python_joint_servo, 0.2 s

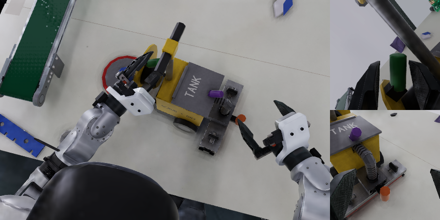R joints -1 -41 -16 -17 28 29 46, 293 -183 153, 72 60 -35, 65 -76 1, 82. L joints -11 21 -20 -16 24 2 -3, 338 45 190, 88 -47 8, -29 -66 -69, 32. Camera 83 -36 761, 27 7 -96, 24 -97 0
right.servo_j([-0.015, -0.713, -0.283, -0.294, 0.491, 0.498, 0.800])
right.gripper.move(0.082)
left.servo_j([-0.189, 0.368, -0.342, -0.271, 0.424, 0.033, -0.059])
left.gripper.move(0.032)

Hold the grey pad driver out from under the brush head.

left.servo_j([-0.181, 0.367, -0.340, -0.284, 0.420, 0.035, -0.061])
left.gripper.move(0.033)
